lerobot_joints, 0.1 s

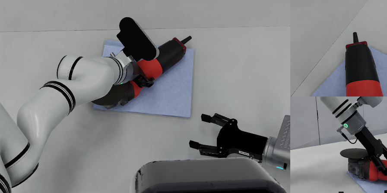R joints 23 119 -49 -23 -99 -83 50, 361 -80 104, 43 87 -25, 89 -45 -2, 63. L joints -61 -116 114 28 127 28 -146, 550 47 69, 54 -31 -78, -76 -58 -30, 63. Camera -22 52 922, 50 -1 -87, -3 -100 0
{"right_j1.pos": 23.0, "right_j2.pos": 119.2, "right_j3.pos": -48.6, "right_j4.pos": -23.4, "right_j5.pos": -99.5, "right_j6.pos": -82.5, "right_j7.pos": 49.6, "right_grip.pos": 100, "left_j1.pos": -61.3, "left_j2.pos": -115.5, "left_j3.pos": 114.4, "left_j4.pos": 28.0, "left_j5.pos": 127.2, "left_j6.pos": 28.3, "left_j7.pos": -145.7, "left_grip.pos": 100}

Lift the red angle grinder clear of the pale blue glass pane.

{"right_j1.pos": 23.0, "right_j2.pos": 119.2, "right_j3.pos": -48.6, "right_j4.pos": -23.4, "right_j5.pos": -99.5, "right_j6.pos": -82.5, "right_j7.pos": 49.6, "right_grip.pos": 100, "left_j1.pos": -58.3, "left_j2.pos": -115.3, "left_j3.pos": 117.4, "left_j4.pos": 37.3, "left_j5.pos": 141.8, "left_j6.pos": 32.1, "left_j7.pos": -165.3, "left_grip.pos": 38}
